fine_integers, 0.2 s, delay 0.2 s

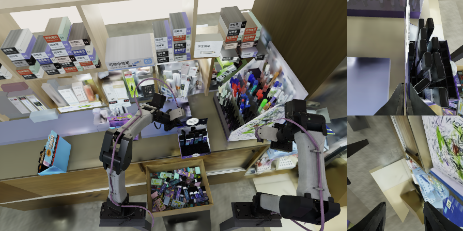R 222 -351 283, 21 -4 -98, 95 -24 21, 40. L 394 35 158, 8 -74 -67, -99 -15 5, 2. Camera -133 43 1016, 56 3 -83, 0 -100 -3
22248,-35126,28340,23517,18257,2141,4007,39419,3540,15818,18765,-15753,7819,172

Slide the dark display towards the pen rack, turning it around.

22255,-35136,28353,23508,18251,2139,3998,39573,3255,15805,18753,-15743,7826,0
